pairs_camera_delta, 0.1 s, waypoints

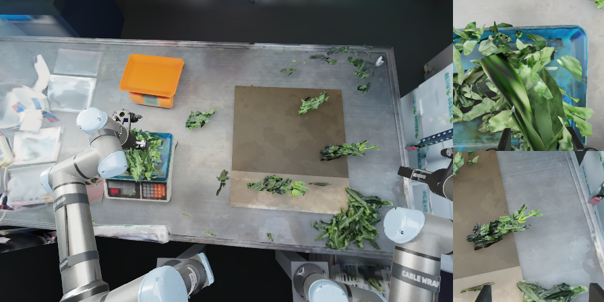R 596 69 726, 15 -12 98, 96 24 -12, 87. L -359 -9 937, 6 25 97, 99 8 -8, 53. Camera 1137, -5 -25 -97

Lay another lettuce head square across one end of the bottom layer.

R: position x=+0 y=+0 z=+0 rotation rx=+0.2 ry=-0.1 rz=+0.1 grip=+1 | L: position x=+4 y=+17 z=+70 rotation rx=+0.1 ry=+0.0 rz=+0.1 grip=+1
